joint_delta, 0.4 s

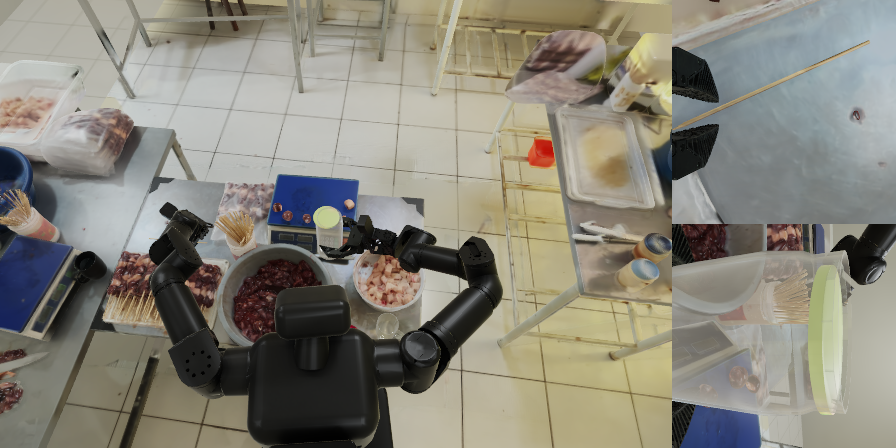R joints 99 -129 -64 -95 -71 -20 16, 502 -21 199, 35 89 -29, 93 -36 0, 90. L joints -92 31 -151 -41 -168 15 33, 603 464 28, 26 24 -94, 83 -56 9, 22. Camera -180 -44 1427, 51 -2 -86, -6 -100 -1

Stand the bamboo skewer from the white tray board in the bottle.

R500500500500500500500459 L513494501512501499497500
